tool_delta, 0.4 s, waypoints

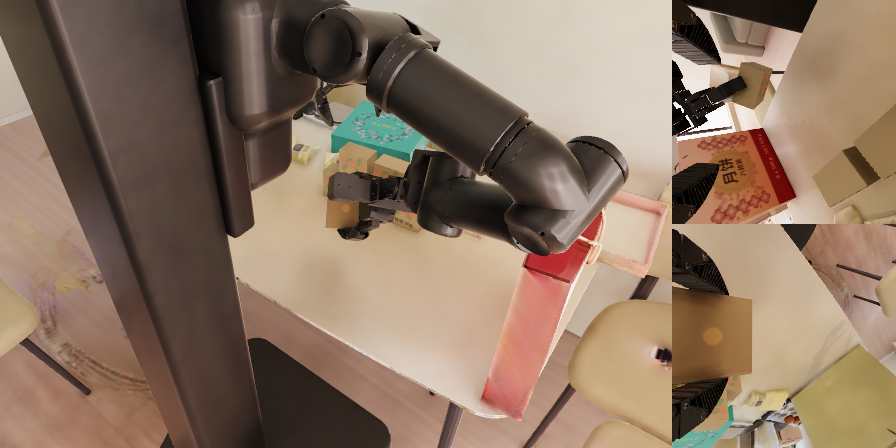R 16 698 872, -47 64 60, 8 -65 76, 86. L 46 583 1041, 24 63 -74, 97 -10 23, 103. Camera 905, 0 65 76, 100 0 0

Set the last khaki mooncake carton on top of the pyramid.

R502556477505506482497 L486482513507486514499
